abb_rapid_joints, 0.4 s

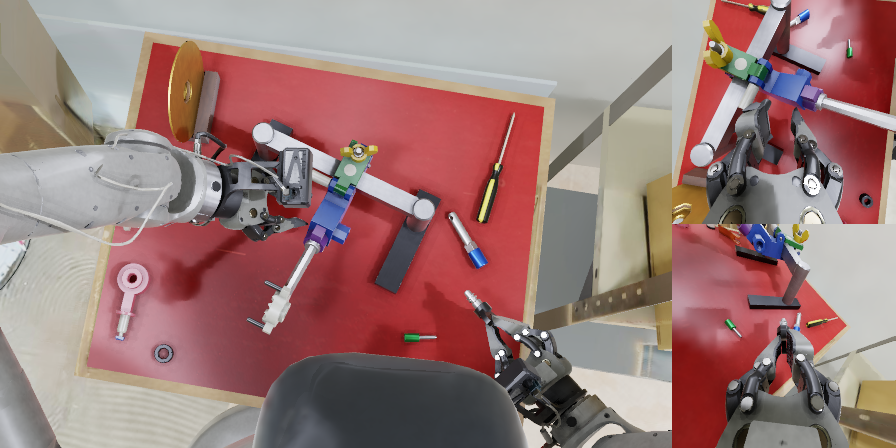R joints -1 -28 -72 -115 -38 44 -45, 273 -171 79, 68 69 -25, 73 -58 38, 7. L joints -28 -59 69 -99 16 -16 21, 383 105 110, 9 -71 -70, -99 -12 -2, 25. Camera 179 26 1255, 16 2 -99, 13 -99 0
T_ROB_R: MoveAbsJ [-1.4,-27.7,-71.8,-114.8,-38.1,43.6,-45.2], vmax, fine, tool0;
T_ROB_R: g_MoveTo 6.7;
T_ROB_L: MoveAbsJ [-27.8,-58.9,68.8,-99.3,16.1,-15.9,21.4], vmax, fine, tool0;
T_ROB_L: g_MoveTo 24.9;

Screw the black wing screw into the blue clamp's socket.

T_ROB_R: MoveAbsJ [-3.9,-34.6,-68.4,-111.5,-50.4,55.1,-39.4], vmax, fine, tool0;
T_ROB_R: g_MoveTo 0.0;
T_ROB_L: g_MoveTo 23.9;
